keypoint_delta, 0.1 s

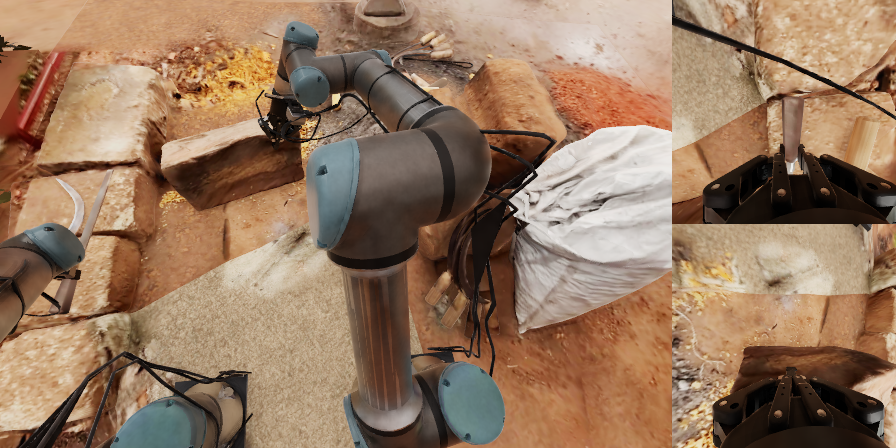R -152 647 600, -31 94 -16, -86 -35 -37, 1. L -595 663 191, 0 98 17, -100 2 -9, 22. Camera 831, 4 89 46, 100 -5 0

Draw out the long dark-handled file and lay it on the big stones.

R503500493494498502502501505 L495508512522499501477500497
